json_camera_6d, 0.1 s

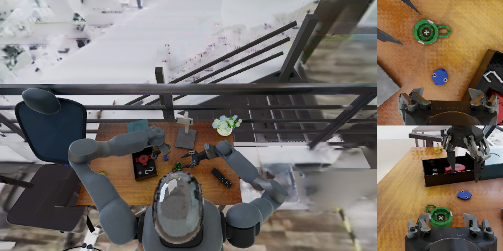R -39 239 1305, -85 35 40, -7 -82 57, 65. L -172 193 1317, -2 45 89, -78 55 -29, 88. Camera 1268, -1 -55 -84
{"right": {"position": [-0.039, 0.239, 1.305], "rotation": [-0.529, -0.457, -0.715, -0.068, -0.817, 0.572], "gripper": 0.065}, "left": {"position": [-0.172, 0.193, 1.317], "rotation": [0.622, 0.704, -0.344, -0.783, 0.548, -0.294], "gripper": 0.088}}

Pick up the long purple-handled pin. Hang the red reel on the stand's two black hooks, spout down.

{"right": {"position": [-0.018, 0.238, 1.306], "rotation": [-0.539, -0.536, -0.650, 0.090, -0.803, 0.589], "gripper": 0.066}, "left": {"position": [-0.192, 0.187, 1.303], "rotation": [0.729, 0.584, -0.357, -0.683, 0.657, -0.320], "gripper": 0.089}}
